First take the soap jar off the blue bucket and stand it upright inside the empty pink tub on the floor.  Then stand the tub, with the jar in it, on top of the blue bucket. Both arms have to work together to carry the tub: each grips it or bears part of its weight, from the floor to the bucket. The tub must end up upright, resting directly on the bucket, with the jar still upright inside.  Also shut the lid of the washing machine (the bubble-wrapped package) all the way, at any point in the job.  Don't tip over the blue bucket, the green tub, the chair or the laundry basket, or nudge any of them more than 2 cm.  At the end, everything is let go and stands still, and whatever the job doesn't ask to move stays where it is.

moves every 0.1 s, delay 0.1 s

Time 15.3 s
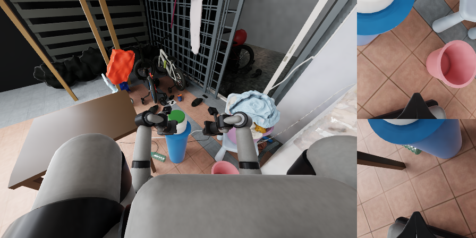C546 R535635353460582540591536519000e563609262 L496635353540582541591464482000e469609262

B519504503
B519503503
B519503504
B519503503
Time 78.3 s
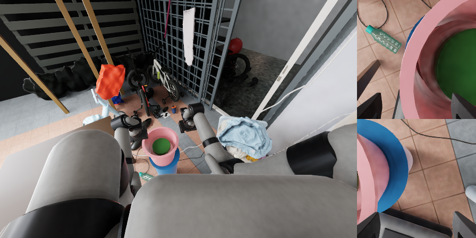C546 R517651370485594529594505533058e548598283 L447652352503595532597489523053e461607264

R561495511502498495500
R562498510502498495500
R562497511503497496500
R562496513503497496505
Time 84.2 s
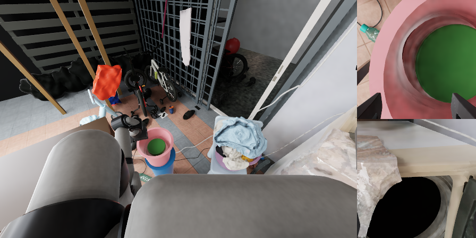C546 R691568349527594523573465559087e620527266 L446652352502595532597490523053e461607265

B502481498
B502482498
B502482498
B502482498
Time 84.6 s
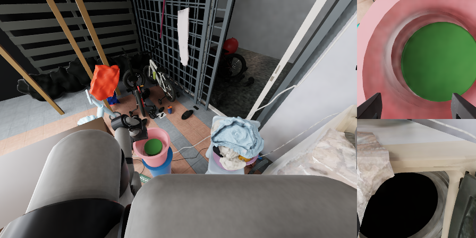C546 R691568349527594523573465559087e621527266 L446652352502595532597490523053e461607264

B502481498
B502481498
B502481498
B502481498
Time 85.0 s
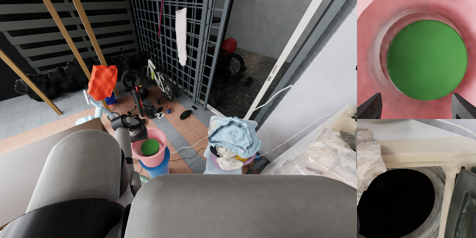C546 R691568349527594523573465559087e620527266 L446652352502595532597490523053e461607264

B502481498
B502481498
B502481498
B502482498
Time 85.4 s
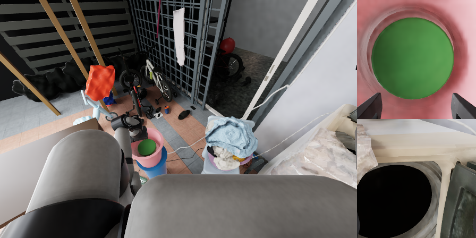C546 R691568349527594523573465559087e620527266 L446652352502595532597490523053e461607264

B502482498
B502482498
B502482498
B502481498
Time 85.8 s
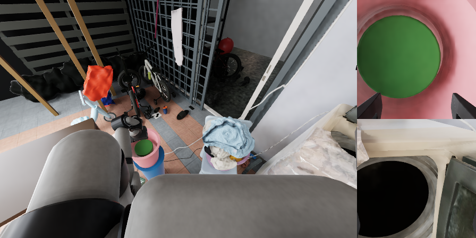C546 R691568349527594523573465559087e621527266 L446652352502595532597490523053e461607264

B502481498
B502481499
B502481499
B502481498
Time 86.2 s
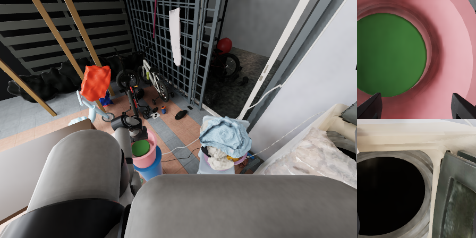C546 R691568349527594523573465559087e620527266 L446652352502595532597490523053e461607265

B502481498
B502482498
B502482498
B502482498
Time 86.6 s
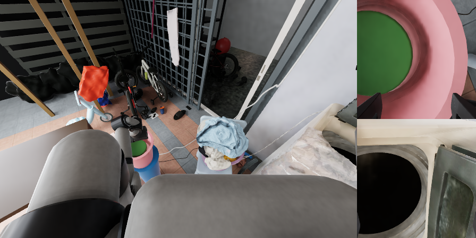C546 R691568349527594523573465559087e621527266 L446652352502595532597490523053e461607264

B502481498
B502481498
B502481498
B502481498
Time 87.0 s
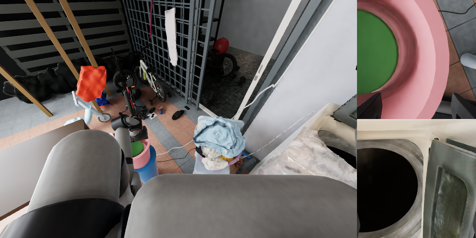C546 R691568349527594523573465559087e620527266 L446652352502595532597490523053e461607264

B502481498
B502481498
B502481498
B502482498
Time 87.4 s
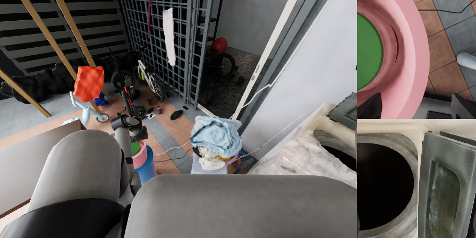C546 R691568349527594523573465559087e620527266 L446652352502595532597490523053e461607264

B502482498
B502482498
B502481498
B502481498
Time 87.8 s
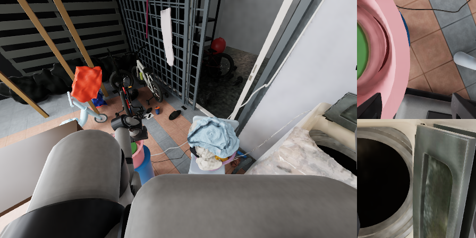C546 R691568349527594523573465559087e621527266 L446652352502595532597490523053e461607265

B502481498
B502481498
B502481498
B502482498
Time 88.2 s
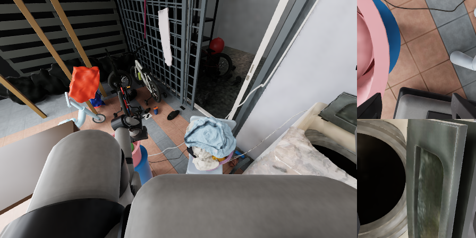C546 R691568349527594523573465559087e620527266 L446652352502595532597490523053e461607265

B502482498
B502482498
B502481498
B502481498
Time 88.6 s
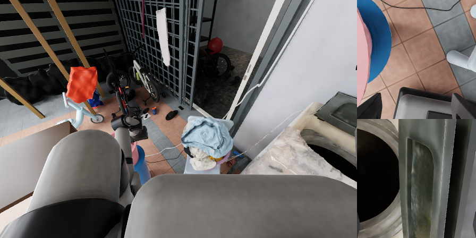C546 R691568349527594523573465559087e621527266 L446652352502595532597490523053e461607264

B502481498
B502481498
B502481498
B502481498
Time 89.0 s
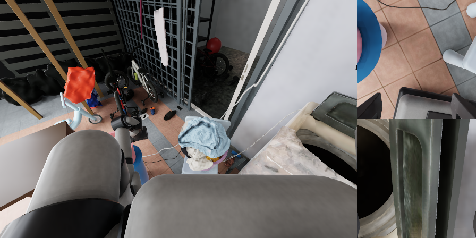C546 R691568349527594523573465559087e620527266 L446652352502595532597490523053e461607264

B502482498
B502482499
B502482498
B502482498
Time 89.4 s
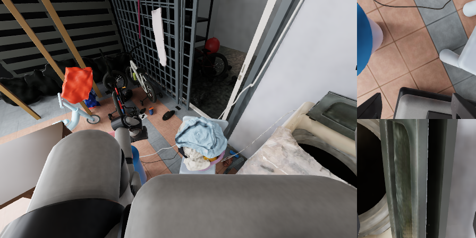C546 R691568349527594523573465559087e621527266 L446652352502595532597490523053e461607265

B502481498
B502481498
B502481498
B502481498
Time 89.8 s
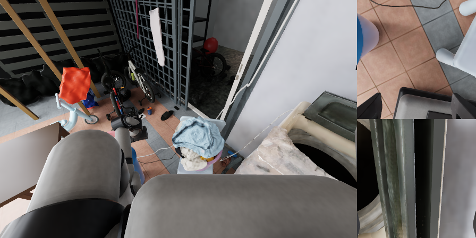C546 R691568349527594523573465559087e620527266 L446652352502595532597490523053e461607265

B502481498
B502482498
B502482498
B502487499
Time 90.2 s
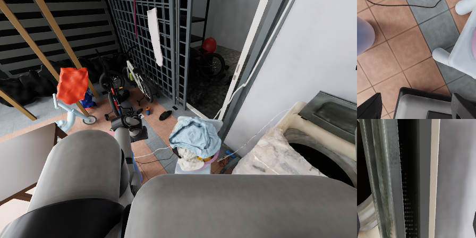C546 R691568349527594523573465559087e620527266 L446652352502595532597490523053e461607264

B501491499
hold
hold
hold
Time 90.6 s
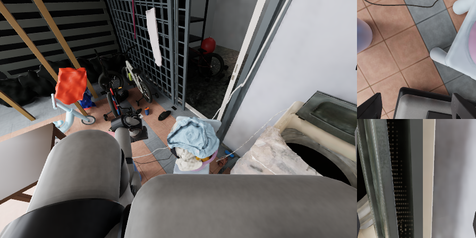C546 R691568349527594523573465559087e620527267 L447652352502595532597490523053e461607265

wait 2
R505512503
R510525507500499500500
R506535507
R500537507
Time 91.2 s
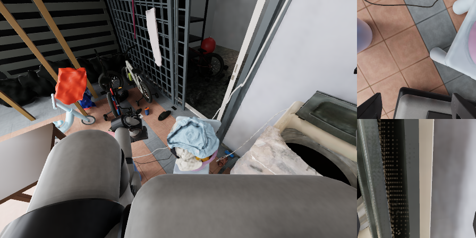C546 R694576350527594522573465559087e620531269 L447652352502595532597490523053e461607265

R498531503
R498527499
R497525497
R498524496
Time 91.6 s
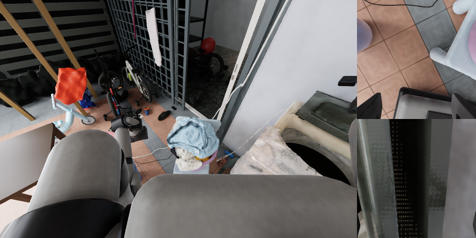C546 R692588351526594523572466560087e620535269 L447652352502595532597490523053e461607265

R494515491
R490506487
R488495483501500497491
R486492480501501497490
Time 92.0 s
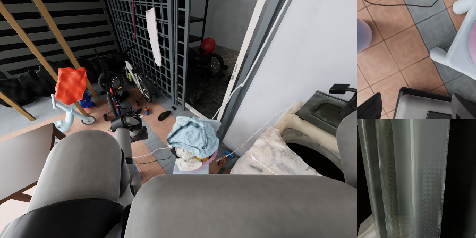C546 R687592348527593525572463560084e621531263 L447652352502595532597490523053e461607264

R484493478501501496484
R483496478503501494490
R482503478505501492492
R483508479507501490500
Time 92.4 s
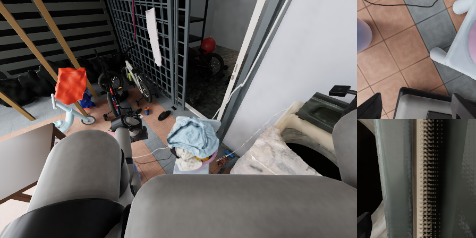C546 R680591342535588531567453557067e621518255 L446652352502595532597490523053e461607264

R486514480507502489500
R485519482507502490500
R488521485506501492509
R488524488505500494509
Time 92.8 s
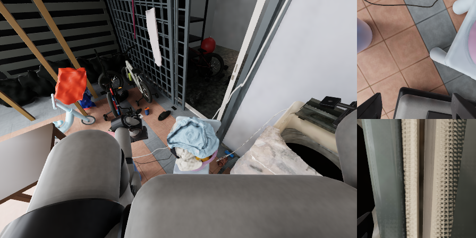C546 R674598336548578540560438550068e619514251 L446652352502595532597490523053e461607264

R492522491503501495514
R492522495503500497510
R491517495502500499513
R490511494501500500509
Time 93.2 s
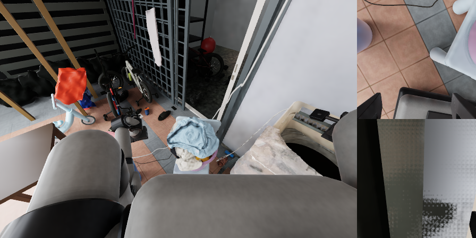C546 R671608331552575542557434548085e620516251 L447652352502595532597490523053e461607264

R486500493501500500505
R485491491
R485475488500500500500
R488465484499501500500
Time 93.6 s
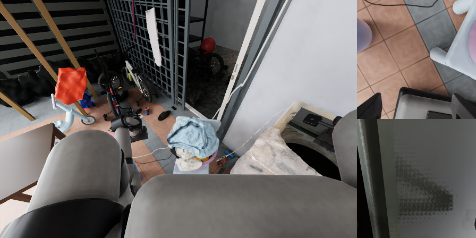C546 R664607328549576543557434549089e618513248 L447652352502595532597490523053e461607264

R488461483498502501500
R487461483498502502500
R485460483498501502500
R486461482497501501500
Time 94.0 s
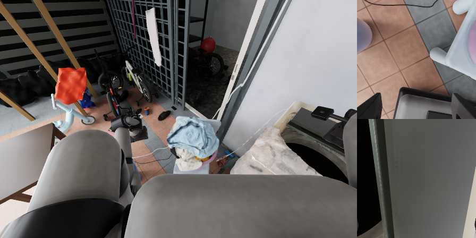C546 R657593323547578541559438551089e613502241 L446652352502595532597490523053e461607264

R494475488
R500490494
R501499496
R500500497
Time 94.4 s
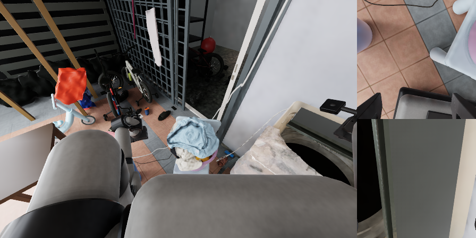C546 R655586321547578541559438551089e610497236 L446652352502595532597490523053e461607264

R500501497
R501501497
R500500498
hold
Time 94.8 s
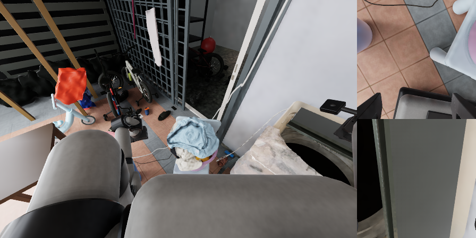C546 R655586320548578540560438551089e610497236 L446652352502595532597490523053e461607264

hold
hold
hold
hold
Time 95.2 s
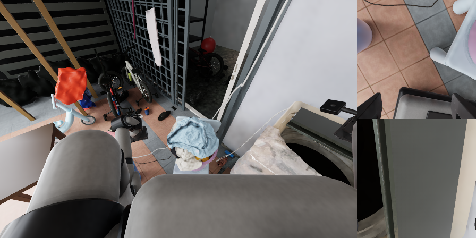C546 R655586320548578540560438551089e610497236 L446652352502595532597490523053e461607264

hold
hold
hold
hold
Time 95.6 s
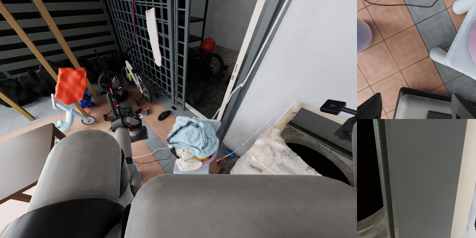C546 R655586320548578539560438551089e610497236 L446652352502595532597490523053e461607264

hold
hold
hold
hold
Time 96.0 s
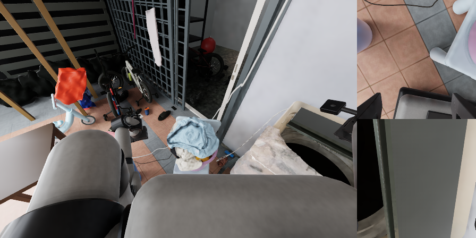C546 R655586320548578539560438551089e610497236 L446652352502595532597490523053e461607264

done
